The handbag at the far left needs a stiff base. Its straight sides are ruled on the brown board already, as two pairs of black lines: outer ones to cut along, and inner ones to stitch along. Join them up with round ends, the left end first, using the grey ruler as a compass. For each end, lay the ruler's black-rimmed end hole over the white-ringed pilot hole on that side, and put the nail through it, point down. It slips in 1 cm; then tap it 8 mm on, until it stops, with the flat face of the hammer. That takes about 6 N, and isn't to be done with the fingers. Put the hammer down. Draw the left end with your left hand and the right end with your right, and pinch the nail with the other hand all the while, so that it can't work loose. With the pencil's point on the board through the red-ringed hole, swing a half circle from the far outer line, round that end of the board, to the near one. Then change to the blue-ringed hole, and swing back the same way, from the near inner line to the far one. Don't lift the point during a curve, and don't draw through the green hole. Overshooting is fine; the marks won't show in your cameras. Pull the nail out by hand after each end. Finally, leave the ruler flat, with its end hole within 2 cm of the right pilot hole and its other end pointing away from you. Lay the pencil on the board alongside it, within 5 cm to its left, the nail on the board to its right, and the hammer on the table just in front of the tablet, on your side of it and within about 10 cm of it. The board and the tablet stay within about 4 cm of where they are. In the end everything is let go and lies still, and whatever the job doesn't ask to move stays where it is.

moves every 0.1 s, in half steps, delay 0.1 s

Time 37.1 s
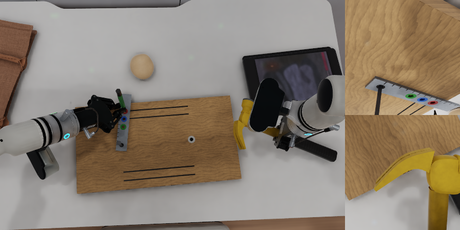C575 R577697291515599506518492598023e562563276 L479698308566563541447500585009e407622228

R583544514493444461490
R547550512495464477490
R521556507497484490490
R507546505500494496490
R507536505
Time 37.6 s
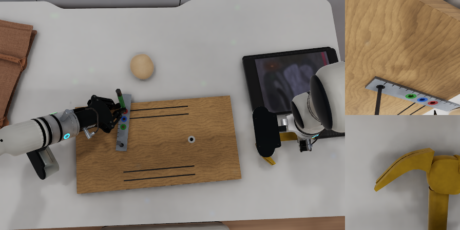C575 R588708292531595507490496599023e550578277 L479698308566563541447500585009e407622228

R503520508
R505508511
R500500500500500500490
R500500500
hold
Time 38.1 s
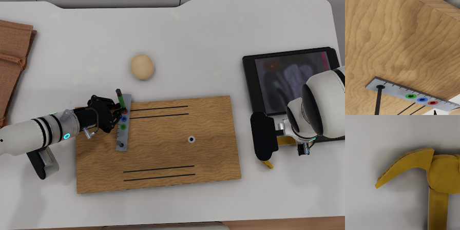C575 R588711290531595505490498599023e550581276 L479698308566563541447500585009e407622228

R503500506
R503500506
R503500508
R503500508
R503500506
R503500506
R501500506
R501500506
R502500504
R502500504500500500520
R502500504500500500520
R500500502500500500514
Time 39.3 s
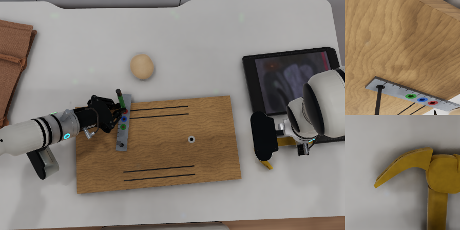C575 R588711291531595506490497599039e550581277 L479698308566563541447500585009e407622228

hold
hold
R500498500
R492478497
R486458498
R468452502502500504500
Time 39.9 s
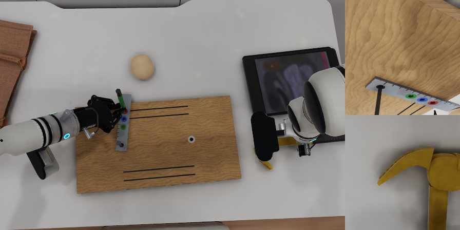C575 R586706290531595505490498600041e550576277 L479698308566563541447500585009e407622228

R453452504503500510500
R421464503503502523479
R401474504504504533479
R387480505503506541487
R383484504503506545500
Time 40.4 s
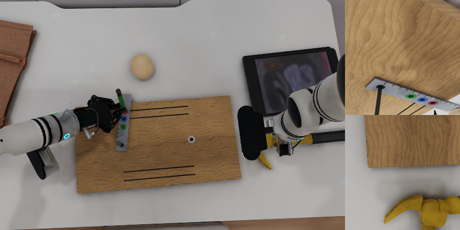C575 R560699289504600506492494600020e558566277 L479698308566563541447500585009e407622228

R383486502501508544500
R385488498499508544500
R386490496499508544500
R388492497497508542500
R388494497497508542500
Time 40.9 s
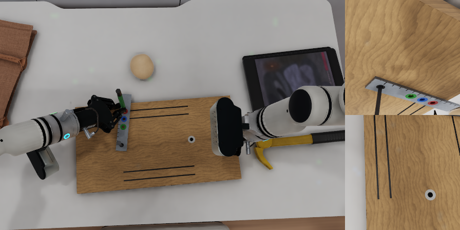C575 R529696289467594506498493600020e575570276 L479698308566563541447500585009e407622228

R386496494497508544500
R387500488493506543500
R387502484491506543500
R393504483491504539500
R401506482492504535500
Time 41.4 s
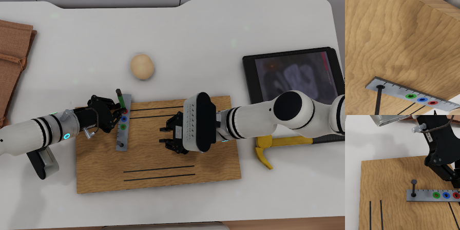C575 R497692289432573506504496600020e586591271 L479698308566563541447500585009e407622228

R429504483493502525500e498588464
R456506483494502515500e497560471
R483508490497500506500
R493502495
hold
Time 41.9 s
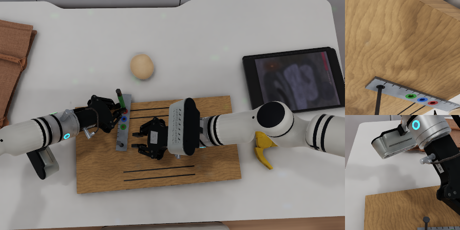C575 R486693287424564504505500600020e586606266 L479698308566563541447500585009e407622228

hold
hold
R488506501
R480514500
R468520496
R460526497
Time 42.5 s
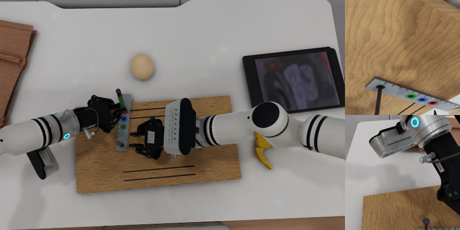C575 R482696287424564505506500600020e582608265 L479698308566563541447500585009e407622228

R462524497
R468520494
R476516495
R480512498
R486508498
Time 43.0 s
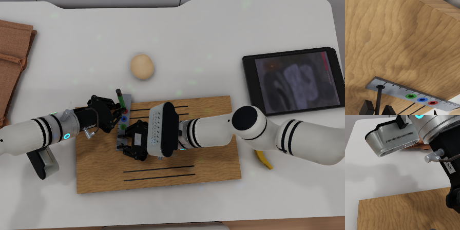C575 R476701287423564504506500600020e576613264 L479698308566563541447500585009e407622228

R490506499
R494504499500500500480
R496502500500500500480
R498500500500500500491
R498500502
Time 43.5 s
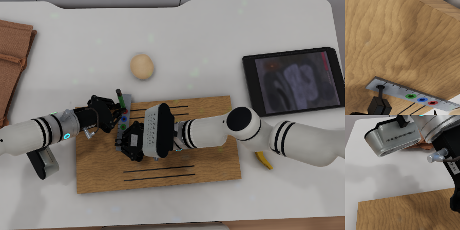C575 R475701287423564504505500600004e574614264 L479698308566563541447500585009e407622228

hold
R498502500
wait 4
L500504500
L500510498
L502512498
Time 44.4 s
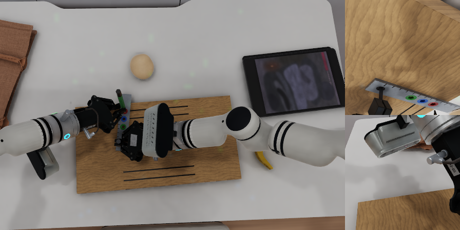C575 R475701287423564504505500600004e574614264 L479699308566563541447500585009e408623228

L502512498
L500510498
L500508498
L500508498
L500508498
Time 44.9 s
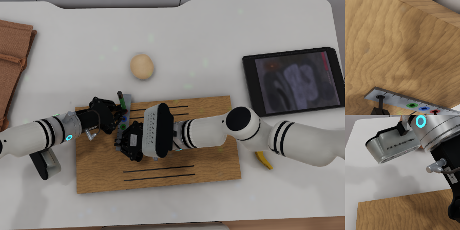C575 R475701287423564504505500600004e574614264 L479702308566563541447500585009e409624228

L500504500
L498504498
L496504498
L498504498
L498504498
L498504498
L498504498
L498504498
L498504498
L498504498
L498504498
L498504498
L498504498
L488504499
L480504500
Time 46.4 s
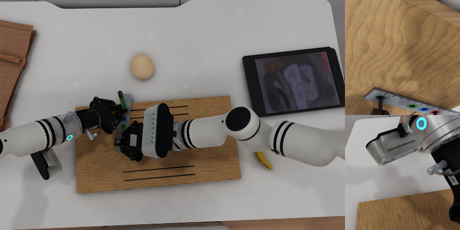C575 R475701287423564504505500600004e573614264 L479702308566562541447500585009e410625228

L468504498
L458504497
L453504492
L451504488
L452504482
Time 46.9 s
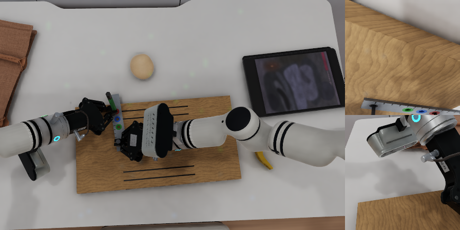C575 R475701287423564504505500600004e573614264 L470702306567562541447500585009e408624225

L454504478
L457504473
L459504469
L464504465
L466504462
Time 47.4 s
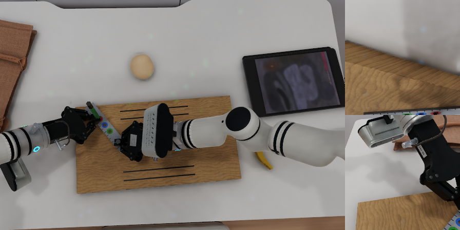C575 R475701287423564504506500600004e573614264 L462702300566562542447500585009e405623219

L471504458
L475504457500500498491
L481504453
L485504454
L490504450
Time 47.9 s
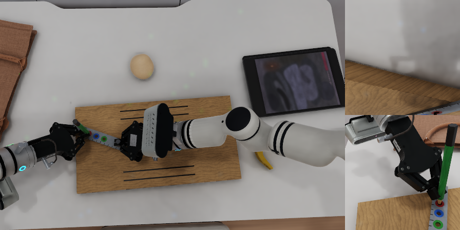C575 R475701287423564504506500600004e573614264 L457702290567561542447500585009e403622209

L494504449500500498491
L500504450
L506504452
L512504453500502498491
L514504453
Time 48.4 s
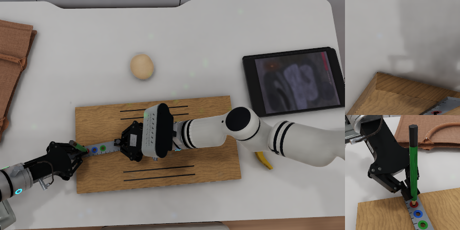C575 R475701287423564504506500600004e573614264 L458702279568559543447499585009e404622199

L520504454498500496491
L523504458
L525504463
L529504463500502498491
L532504466
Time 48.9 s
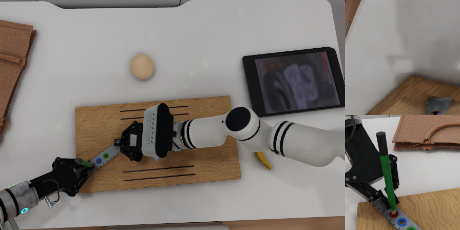C575 R475701287423564504506500600004e573614264 L462702272569558544446500584009e406622193

L534504470500502496491
L536504472
L538504472
L535504478
L530504481
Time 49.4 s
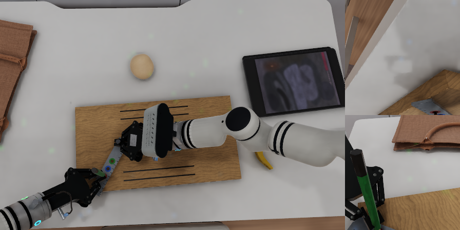C575 R475701287423564504506500600004e573614264 L470702267570556544447500585009e410622188

L530504485500500498491
L530504487
L527504489
L527504491
L527504493
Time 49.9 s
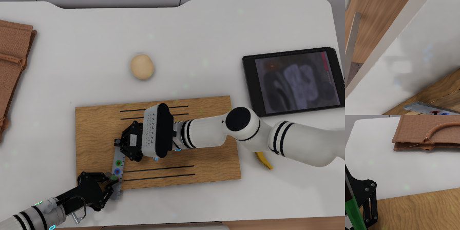C575 R475701287423564504506500600004e573614264 L478702266570555545446500584009e412624186

L527504495
L523504497
L521504496500502500491
L513502495
L507500495
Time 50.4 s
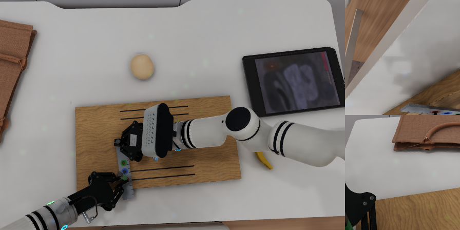C575 R475701287423564504506500600004e573614264 L482702266571555545446500584009e413624187

L502492496
L500486496
L496484514497500506491
L493488523495500509491
L494486532499504512491
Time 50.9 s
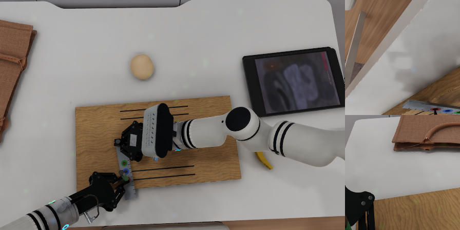C575 R475701287423564504506500600004e573614264 L482700267569559543446502584009e409622189

L495494526497504512491e453480559
L498494516501504508491e469484539
L499494508506504503491
hold
hold
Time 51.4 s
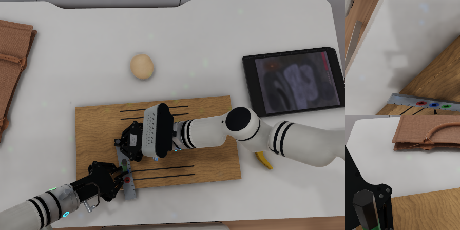C575 R475701287423564504506500600004e573614264 L481699270566563541447500585009e404620196

hold
hold
L500500500500498496491
L500502500503498492491
L498506498503498490491
L498506500503498490491
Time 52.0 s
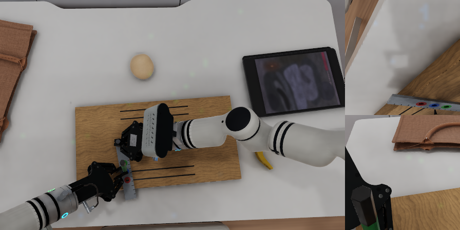C575 R475701287423564504506500600004e573614264 L481700270569559542448500585009e405621194

L500506500501498494491
L500506502
L500506502
L500506502
L502504502
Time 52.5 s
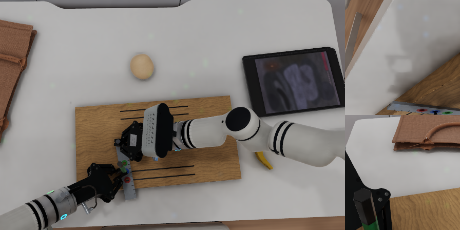C575 R475701287423564504506500600004e573614264 L481702270570557543447501585009e409624193

L502504502
hold
hold
L498502500
L498502500
L498504500
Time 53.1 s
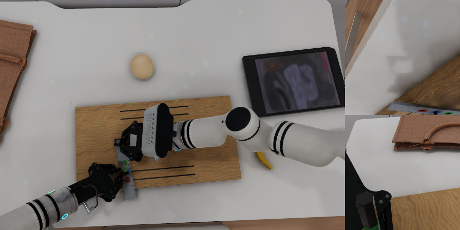C575 R475701287423564504506500600004e573614264 L481702271570557543447501585009e409624193

hold
hold
L496502500
L496502500
L498502500
L498502500
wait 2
L488502499
L480502498
L466504498500498498491
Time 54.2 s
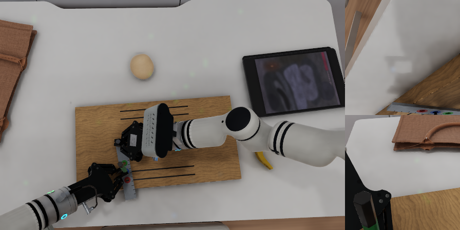C575 R475701287423564504506500600004e573614264 L480702270570557543447501585009e409624192

L460504501
L457504509
L454504513500498500491
L453504521502498498491
L455504525
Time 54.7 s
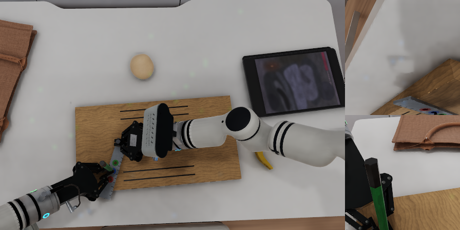C575 R475701287423564504506500600004e573614264 L470702272572554544447502585009e409624194

L460504531502498498491
L461504536
L469504539502498500491
L473504541
L477504542502498500491
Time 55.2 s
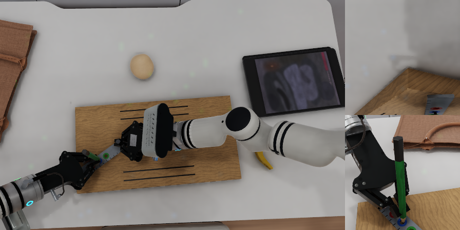C575 R475701287423564504506500600004e573614264 L464702278574552543448502585009e408625201

L480504546504496500491
L489504543
L493504537502498498491
L498504536
L500504534
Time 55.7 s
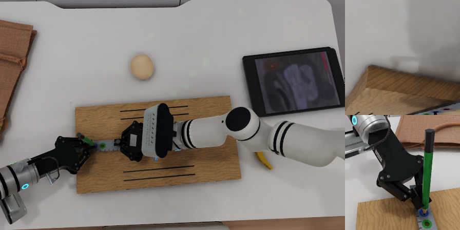C575 R475701287423564504506500600004e573614264 L462702287574549545447502585009e408627209

L504504533
L506504531
L508504531502498500491
L511504529
L513504526
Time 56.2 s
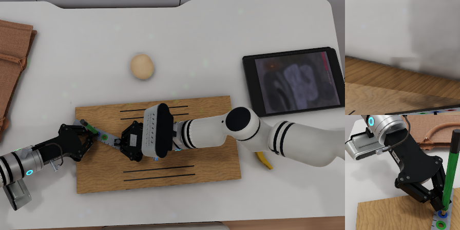C575 R475701287423564504506500600004e573614264 L464702294574548546447501585009e410628215

L515504526
L517504522
L520504520500502500491
L522504517
L524504515500504500491
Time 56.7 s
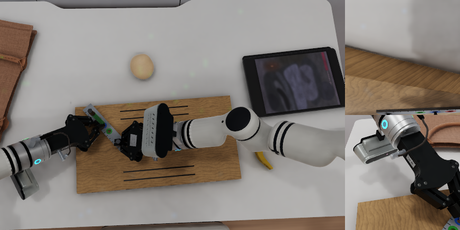C575 R475701287423564504506500600004e573614264 L468702300575548546447501585009e412628220

L527504511
L529504510500506502491
L531504508500506502491
L532504506500506502491
L530504502
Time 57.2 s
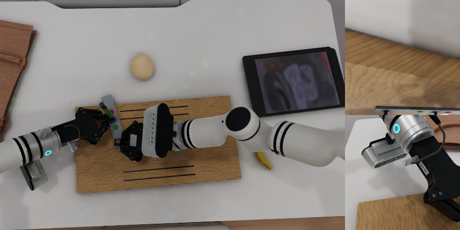C575 R475701287423564504506500600004e573614264 L474702303576548543450500587009e414629224

L528504499498506500491
L525504497
L521504496
L513498495
L509494495
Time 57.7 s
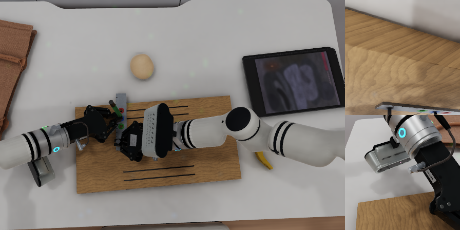C575 R475701287423564504506500600004e573614264 L478702303577549541452501588009e414629225

L500484496
L496476500
L473474509
L452476512
L456478515
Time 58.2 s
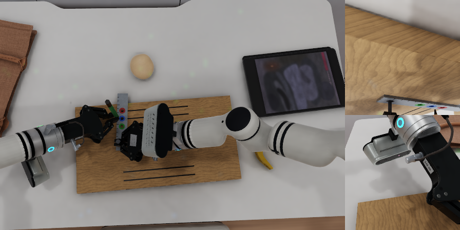C575 R475701287423564504506500600004e573614264 L472699303577550541452502588009e412627225

L475482511
L493486507
L503488506
L507488505
L508490503
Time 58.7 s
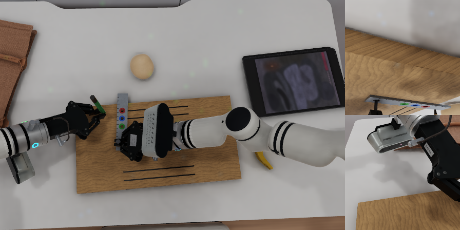C575 R475701287423564504506500600004e573614264 L468697304576550541452501588009e410625226

L508490503
L506490503
L504494502
L502496502
hold
hold
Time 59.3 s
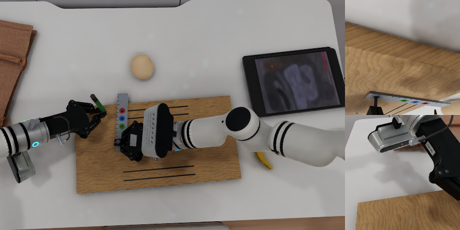C575 R475701287423564504506500600004e574613265 L468696305577549541452501588009e410625227

hold
R500492500
R500486500
R500478502
R498474504
R498470504 L499498506506508517491
R496468503 L497496510510516533491
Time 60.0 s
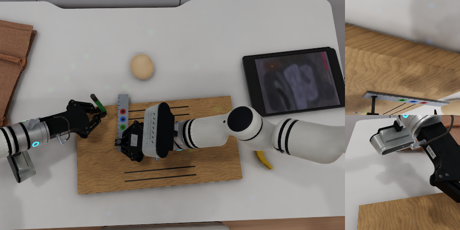C575 R475698286424565504506500600004e576610266 L469696305576552540454499589009e408622229

R503462504 L490492517518530552491
R511458505 L485490524520542569491
R559468509502508502497 L490482531524550571491
R602478508502512500497 L498480532526556568491
R632490512500516498497 L513490526526558566491
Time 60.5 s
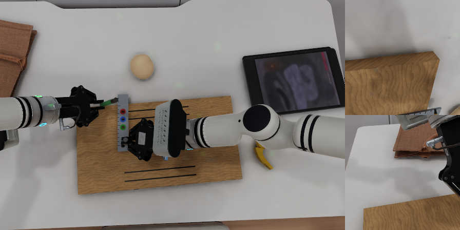C575 R486692286424564507509500600004e587604264 L467695309549583527498470595009e404608243

R637488514500518500497 L528494521529560562491
R642492509498518500497 L549498512531564560491
R644496505498518500497 L564504508533564560491
R642494505498518500497e579490409 L585510500533566560491
R643496501498518500497 L593516495533568560491
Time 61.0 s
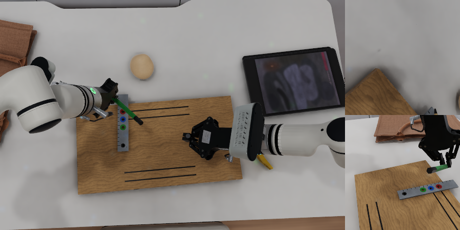C575 R521689289425564518523499597004e610601248 L477696313513593535565465568009e422600262

R635500498498514500497 L598518492529566562491e661534531
R623498499498514500497 L594518491524562567491e680536507
R584494502500512500497 L576524489514546552491
R552496500498508502497 L558528491508530533491
R518492504 L518528498506514519491
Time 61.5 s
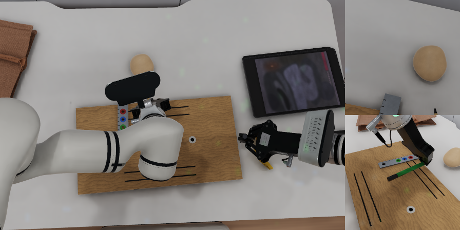C575 R547689288427564524532500595004e619599234 L496702312489585551597498525009e455606266

R503494506 L508526497502504504491
R495492505 L500518500
R495492505 L498512500
R495492507 L500506498500502500514e497514492
R495492507 L500504500500502502510e497512494
